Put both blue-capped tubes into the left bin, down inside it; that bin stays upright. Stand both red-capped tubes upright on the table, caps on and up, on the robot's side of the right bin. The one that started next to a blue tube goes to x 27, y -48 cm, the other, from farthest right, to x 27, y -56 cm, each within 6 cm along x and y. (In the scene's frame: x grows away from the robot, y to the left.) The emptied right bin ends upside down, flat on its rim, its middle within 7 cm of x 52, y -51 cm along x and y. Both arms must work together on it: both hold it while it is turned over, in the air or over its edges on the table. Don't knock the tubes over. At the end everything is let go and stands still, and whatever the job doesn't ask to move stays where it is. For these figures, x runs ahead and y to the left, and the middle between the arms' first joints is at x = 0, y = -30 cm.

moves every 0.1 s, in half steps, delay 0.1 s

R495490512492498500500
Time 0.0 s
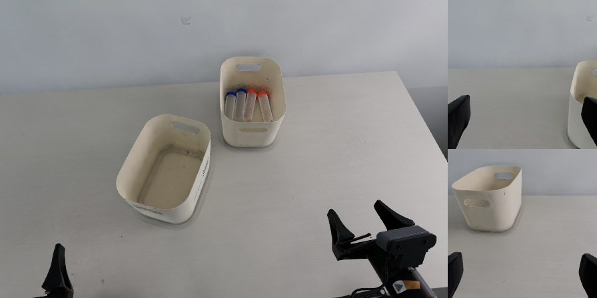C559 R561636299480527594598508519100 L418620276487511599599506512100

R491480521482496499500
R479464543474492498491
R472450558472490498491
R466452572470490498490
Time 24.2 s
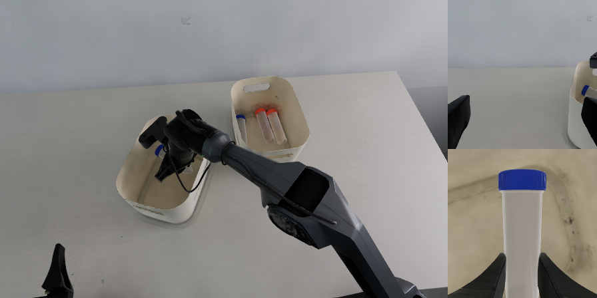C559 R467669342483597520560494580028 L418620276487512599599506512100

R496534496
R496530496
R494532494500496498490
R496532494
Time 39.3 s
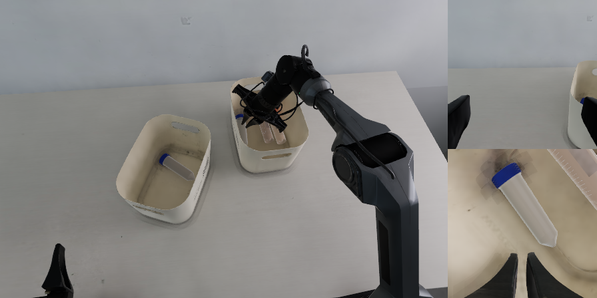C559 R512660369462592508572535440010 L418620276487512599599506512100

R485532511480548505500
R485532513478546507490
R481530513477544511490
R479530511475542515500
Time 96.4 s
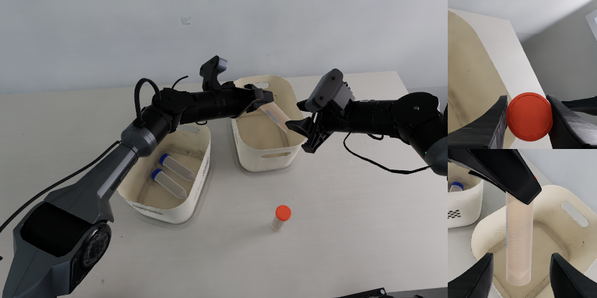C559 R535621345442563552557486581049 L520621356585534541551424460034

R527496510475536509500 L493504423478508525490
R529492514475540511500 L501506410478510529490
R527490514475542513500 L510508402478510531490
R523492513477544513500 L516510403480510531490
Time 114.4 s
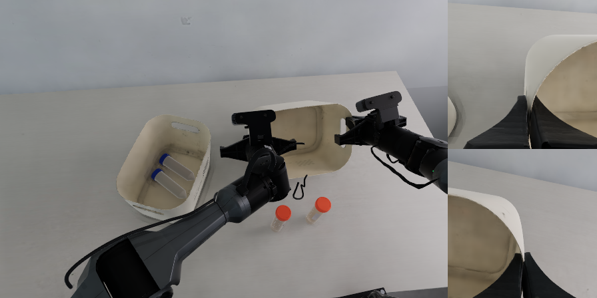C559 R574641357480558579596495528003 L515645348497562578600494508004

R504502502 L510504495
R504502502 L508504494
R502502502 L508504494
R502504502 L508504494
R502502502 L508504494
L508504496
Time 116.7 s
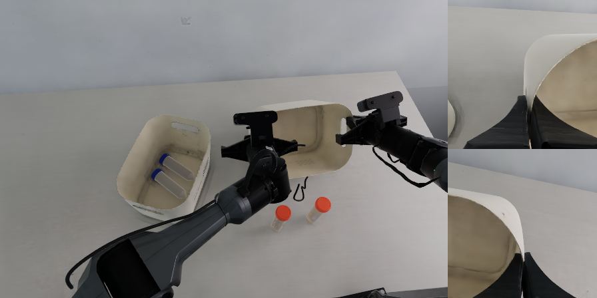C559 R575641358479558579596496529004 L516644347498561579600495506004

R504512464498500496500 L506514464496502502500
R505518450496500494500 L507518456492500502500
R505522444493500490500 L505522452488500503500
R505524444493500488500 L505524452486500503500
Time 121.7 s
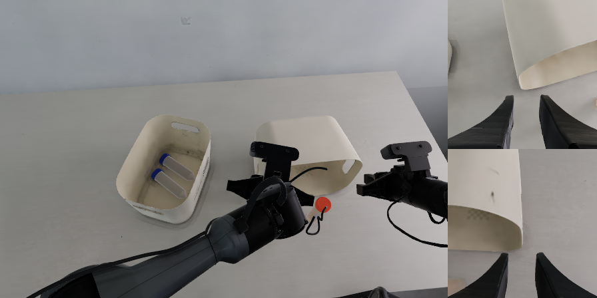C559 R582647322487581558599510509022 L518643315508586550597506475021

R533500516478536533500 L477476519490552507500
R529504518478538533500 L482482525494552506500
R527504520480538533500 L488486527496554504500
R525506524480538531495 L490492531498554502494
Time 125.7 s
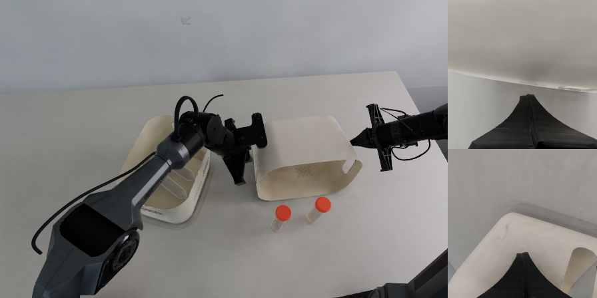C559 R580658351446580526513538408000 L512660340546587518513513402000

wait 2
R488504497 L508500502
R478508495500504500500 L512500505500504500500
R470510492 L514502507
R469508490 L512514505
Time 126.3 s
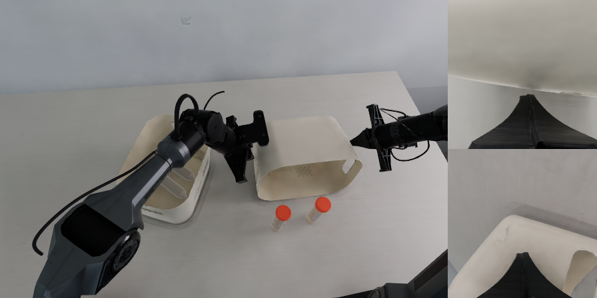C559 R579659351447580527511538408000 L514658341547586518512514402000

R474504492 L506520500496504504500
R478500493 L508520496
R481498491 L510518495
R477500487 L514518493
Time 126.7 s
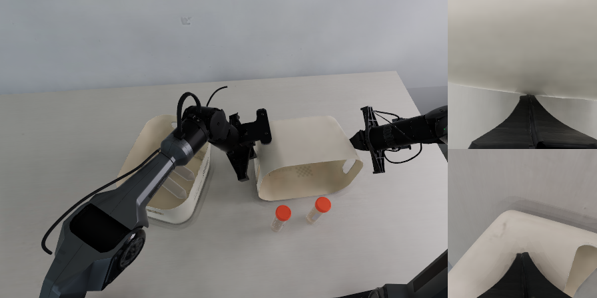C559 R577660351448580528510539408000 L515658341547587517510514401000

R473500484 L521518491
R471500484 L521518491
R471500484 L519518491
R471500484496496504500 L519516491
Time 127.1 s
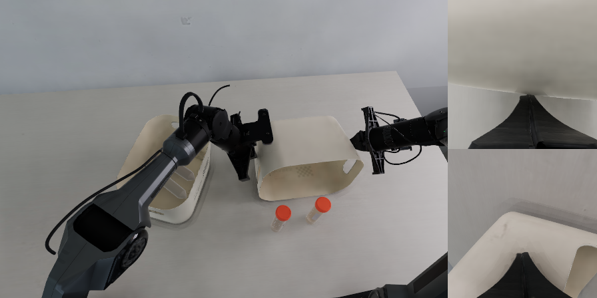C559 R577660351450581530509540409000 L515658341546587517510514401000

R471500484494494504500 L519516491
R471500484494494506500 L519516491
R473500486496494506500 L521516491
R475502486496494504500 L521512491
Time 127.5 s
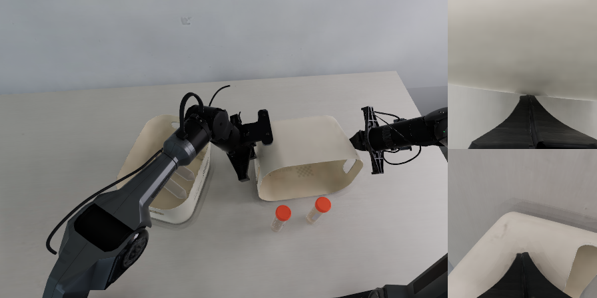C559 R576659351450581531508540409000 L515659341545588517510513401000

R477502487496494504500 L520508493
R479502487496494506500 L520504493
R481504489496494506500 L521502491
R481504489496494506500 L521502491
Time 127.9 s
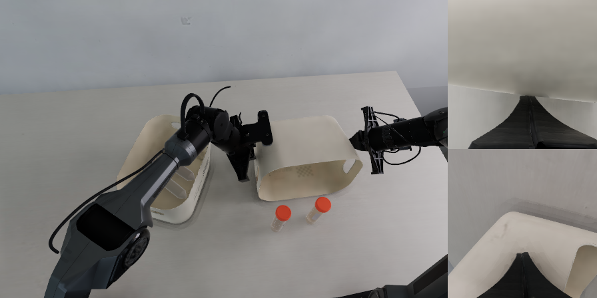C559 R576659351451581531508540409000 L514660342544588516510513401000

R481504489496494506500 L521502491
R481504489496494504500 L521502491
R481504489496494506500 L521502491
R481504489496494506500 L520502493
R481504489496494506500 L521502491
R481504489496494506500 L521502491
R481504489496494506500 L521502491
R473502484496494506500 L529500490
R465500482496494506500 L537498488
R461490486498492506500 L539484488502500496500
R457482489498490506500 L539470490504500496500
R452470503504488508500 L536454500512498495500
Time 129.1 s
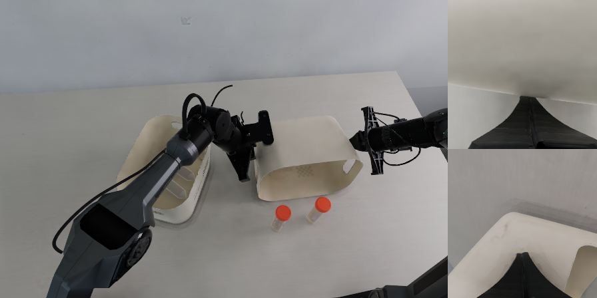C559 R576658350452581533508541409000 L514661342541590516511513401000

R449460515509486509500 L533438510518498493500
R446454537519482511500 L530426528530494494500
R443450553527478512500 L526414542538492494500
R440452566535476514500 L523408557549490493500
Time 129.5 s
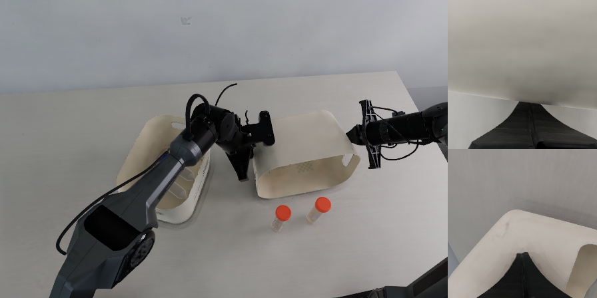C559 R573653356450578539511550414000 L512661343534592521512518402000

R437462574537474514500 L520400569555488491500
R447478549523480511500 L525406556547492489500
R447484549523478511500 L523410555547492489500
R443484555527478512500 L520412559551492491500
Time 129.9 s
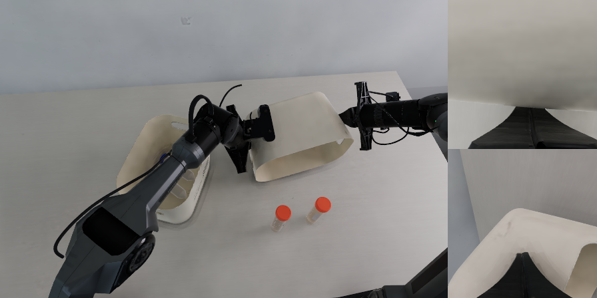C559 R569649367445568548514564424000 L509657351527589538516534408000

R440482568535474512500 L518410569556490495500
R437480574539474514500 L516408575560488498500
R435482576539474514500 L516408575560490498500
R435484576541474515500 L516416575560492500500
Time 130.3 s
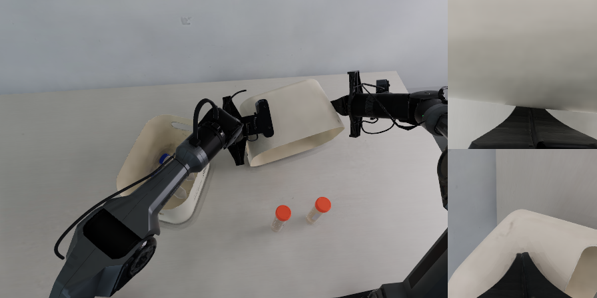C559 R565648380439555556515578440000 L505653361516580558520555419000

R435482574539472516500 L518426571558494501500
R438480572539472516500 L518432567556494503500
R442480561535476514500 L522432559550498501500
R447482549531478512500 L525432552544500499500
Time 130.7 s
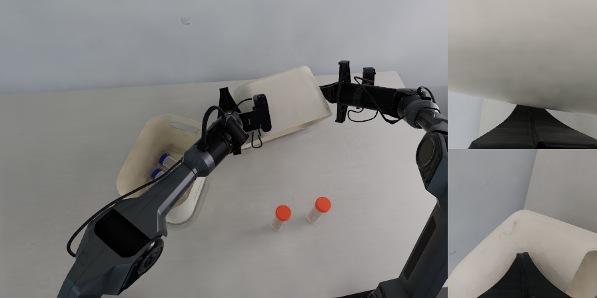C559 R560648393431539560513589457000 L502652371504567575520573434000

R456486531524482507500 L532436538536504496500
R465490518518482505500 L536440526530508494500
R470494506512484503500 L537448514522510493500
R470498498508486500500 L538454508518512493500
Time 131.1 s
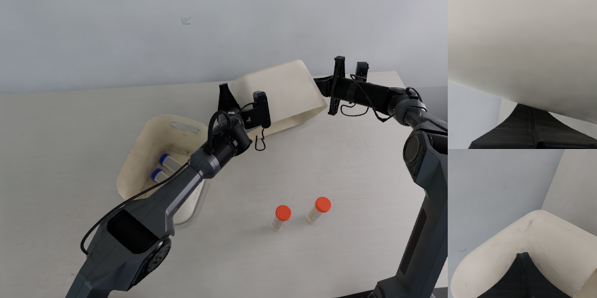C559 R558648399428532561511593465000 L501651375500560580521579442000

R472504494506486500500 L536464506519514491500
R474510492506486500500 L534474504517514491500
R478522493506486498500 L532490500514514493500
R483532491504486498500 L528506498512514493500
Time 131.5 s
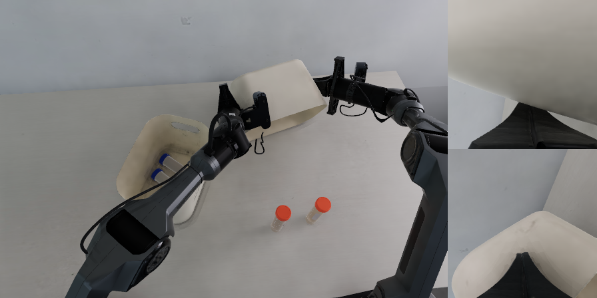C559 R558649400427530562510594466000 L501652376500557582521580444000

R485538485502488498500 L527512492510514495500
R489536481502488498500 L529508488510512495500
R496522474504490496500 L531486482510512495500
R498516466502490496500 L530480474510510495500
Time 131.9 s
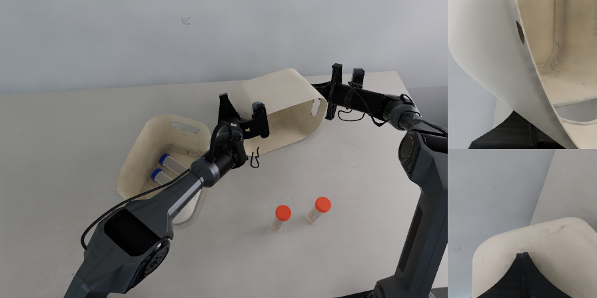C559 R559654398426530560510593466000 L501658373502556583522581445000

R503516456498492496500 L534482464508512494500
R505512452496492494500 L538484460506512496500
R509516448494492492500 L543488458506514494500
R509518448492492492500 L545490457504514494500
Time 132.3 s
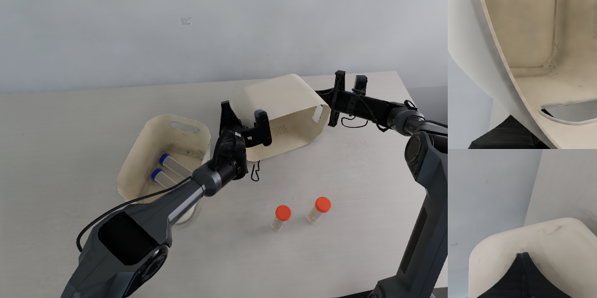C559 R560656392426532560510593463000 L503659367503555583522581445000

R509524448491492489500 L545496459504514494500
R511530451489492487500 L544500463504514494500
R509538454487492487500 L544506467504516494500
R506544460485492485500 L542508472504516494500
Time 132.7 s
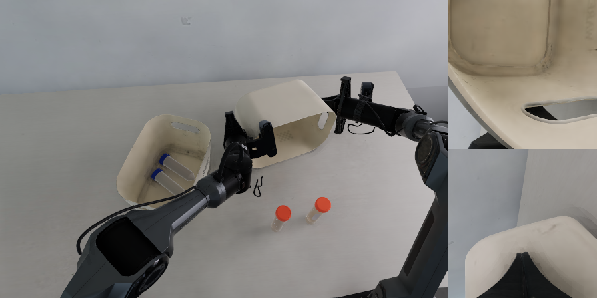C559 R564657386427536559512590459000 L506661362504555583524580445000

R502542468487492487500 L537504480502516496500
R500542472485492487500 L537506482502516496500
R500542474485492489500 L535506484502516496500
R499542476485492489500 L535510484500516496500
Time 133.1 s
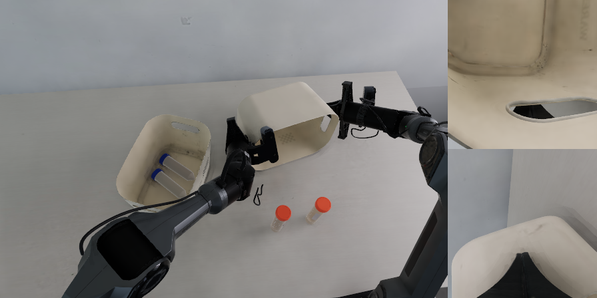C559 R565660384429541556514588454000 L507663360505554584525581446000

R503536480487492489500 L531510484500518496500
R505532486489492491500 L529510484500518498500
R507524490492492492500 L525508485498518498500
R508518496494492494500 L519504487498516500500
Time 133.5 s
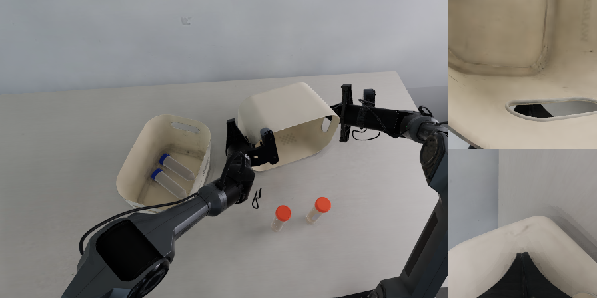C559 R566662383429546554517585450000 L507663359507553584526581447000

R506516496496492494500 L519504489498516500500
R506514496496494496500 L517504491498514500500
R504514494498494496500 L514504493500512502500
R504514494498496496500 L514504495500512502500
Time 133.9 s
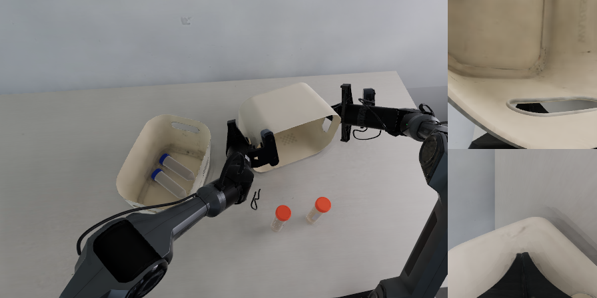C559 R566663383429547552518584449000 L508663359509554584525580446000

R504514494498496496500 L514504495500512502500
R504514494498496496500 L514504495500512502500
R504512494 L512504495500510500500
R502508496 L510504495498508500500
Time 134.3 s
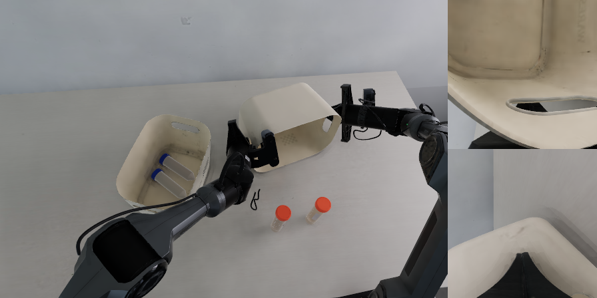C559 R567663383429548552519584449000 L509663358511554584523580445000

R500506496 L508504496498506500500
R498504498 L506504498
R496502498 L506504498
L504504498
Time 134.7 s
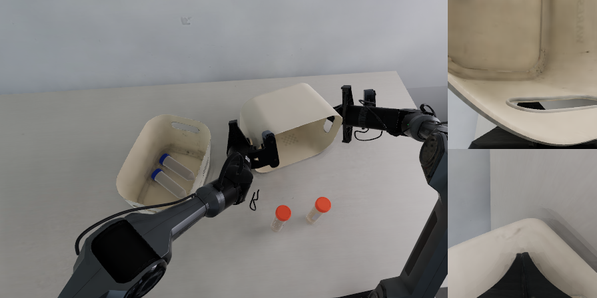C559 R567664383429548551520584449000 L509663358512554583523580445000

L504504498
L504504498
L504504498
L504504498
L504504498
L504504498
L504504498
R494500498 L508504498
R490500497 L512504501
R488502493496498498500 L516504501492504496500
R485502491490500497500 L520504501486506493500
R487500485486500495500 L522504497483508489500
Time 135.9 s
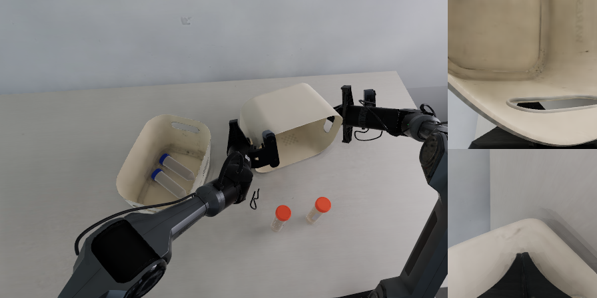C559 R567664382430549551520583448000 L509663358512556582523579443000

R487500479482502495500 L524506493479510485500
R492500471480502495500 L527506484477512485500
R494500464480504495500 L530504476477514483500
R497498456480504495500 L532506468477516483500
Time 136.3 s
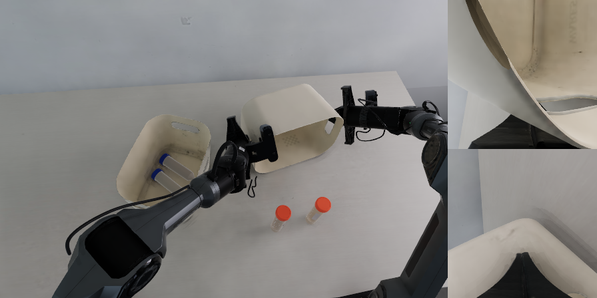C559 R568665380433556549522577441000 L509663358518564574525570433000

R499498452480506497500 L534506464477518483500
R499496450480506497500 L536506460477518483500
R501492452480506499500 L538496460477518483500
R505492452478508497500 L538480466477516479500
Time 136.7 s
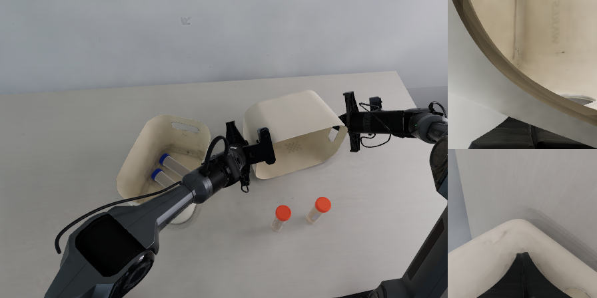C559 R571665373438564545522570432000 L511668352527574562524558422000

R503492450476508497500 L538478466475516478500
R503492448474508498500 L536474468473514476500
R501492448474508498500 L536470468471514476500
R501492448474510500500 L536468468469514476500
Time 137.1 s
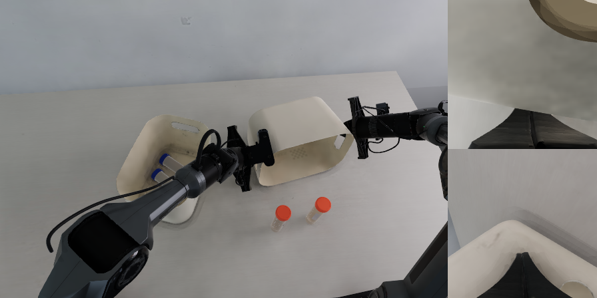C559 R574665365443572540522560423000 L514670346537580547522542412000

R501490450472510500500 L536464470467512476500
R501488454472510500500 L534462474467510476500
R501488458474508500500 L534462474469510476500
R498488466480506505500 L527462480475508478500
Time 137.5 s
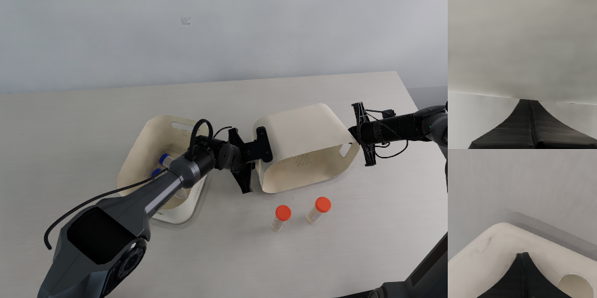C559 R576666359448579532521548415000 L516670342545584530520523405000

R500486474484506505500 L521460483483506481500
R503486486490506507500 L513460487491504485500
R508482496496506508500 L505460488495504488500
R512480507500504508500 L499460490497502488500
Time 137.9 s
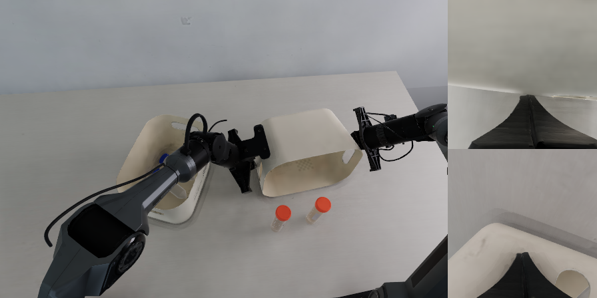C559 R577666355448582525521541411000 L516670340549584523519516403000

R517478515502506506500 L490458493497502490500
R519476523504508504500 L489454509499500490500
R520476527504510502500 L487452519498498492500
R520474531506510502500 L487452523498498492500
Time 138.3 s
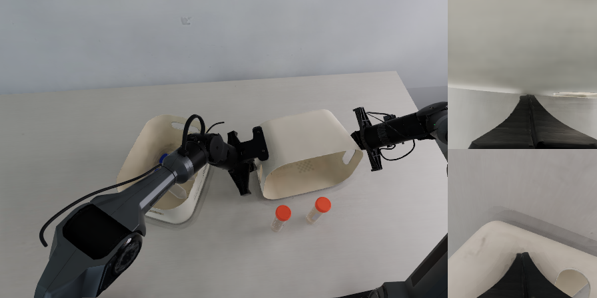C559 R577666354445581522523540411000 L516669339551583523518516403000

R520474531506512500500 L487456521498500494500
R518474531506512500500 L487464517496500496500
R518474531506512500500 L487472515494500496500
R516474533508512500500 L485476513492500498500
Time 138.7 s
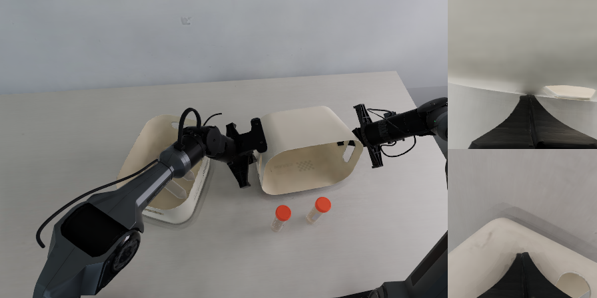C559 R577665356445581522523539411000 L516665343553581525519518403000

R516476531508512500500 L485478511492500498500
R516478529508512500500 L486480505492500498500
R517478525508512500500 L488480501492500498500
R517480525508512500500 L488482499492500498500
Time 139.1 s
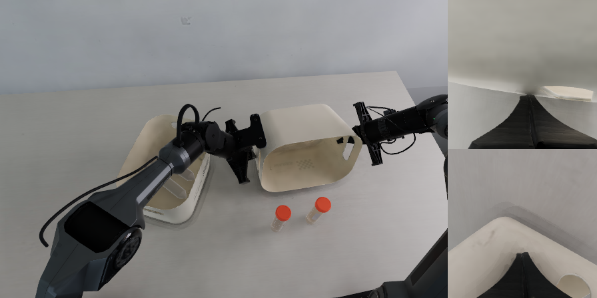C559 R577664357445581522523539411000 L515665345553581525519517403000

R517480523508512500500 L488482499492500498500
R517480523508512500500 L488482497494500498500
R517482521506510500500 L488484497494500498500
R517484519506510500500 L488486497494500498500
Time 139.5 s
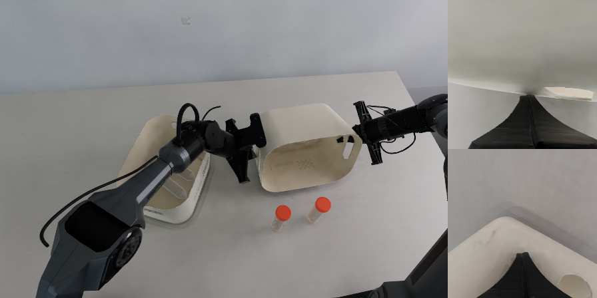C559 R577663358445580523521540411000 L516664345553581524519516403000

R515488515506508500500 L488488499
R511494509504506498500 L488492499
R514496507 L490498499
R514498505 L492502500
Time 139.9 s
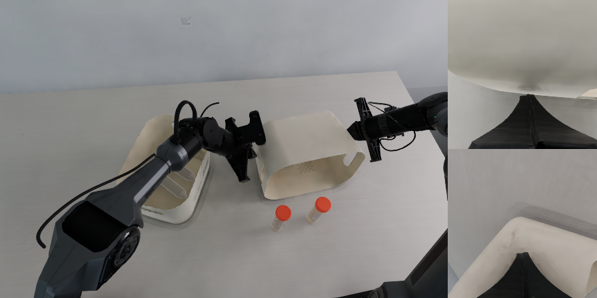C559 R577662359444579525519541411000 L515662344554581523519514403000

R512500503 L494504500
R508502502 L498506498
R504502500 L500506496
L500506496
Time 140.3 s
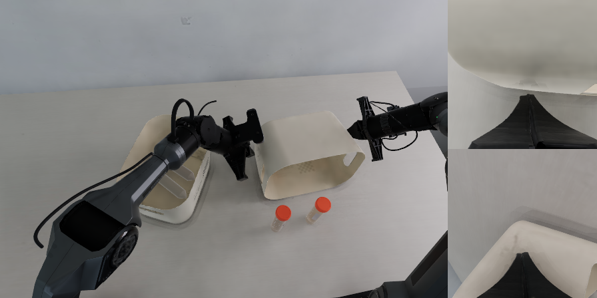C559 R578662360446580527518542411000 L514662345554581523520514403000

L500506498
L500504498
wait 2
R490502495 L510502501502500506500
R482500493500498500500 L516502501501498510500
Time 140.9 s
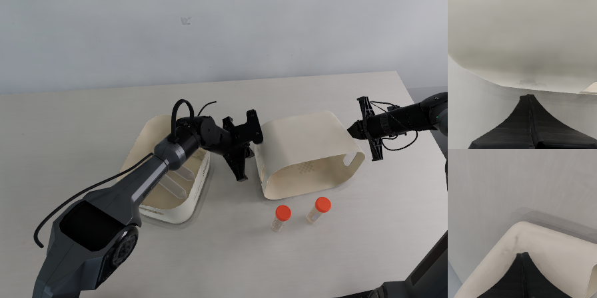C559 R578662360446580527518542411000 L514662345554581523520514403000

R479500491 L520504499503498512500
R477500491 L522506497502498508500
R476502493 L520510497
R474500492 L520508497
